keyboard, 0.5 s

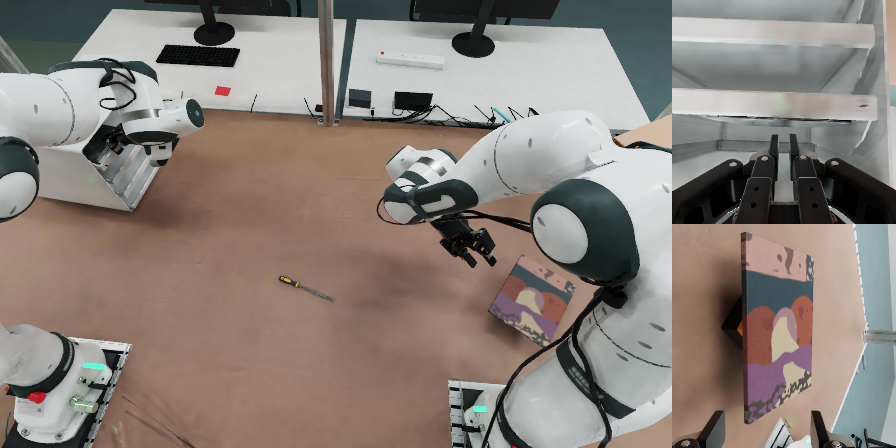R 367 830 411, 65 55 -53, 42 -84 -35, 60. L -657 747 767, -89 41 18, -18 4 -98, 12. Camera 989, 0 84 54, 100 0 0

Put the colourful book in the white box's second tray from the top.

R> d24 f55 s16 k10 l12 x1 L> a12 f16 w2
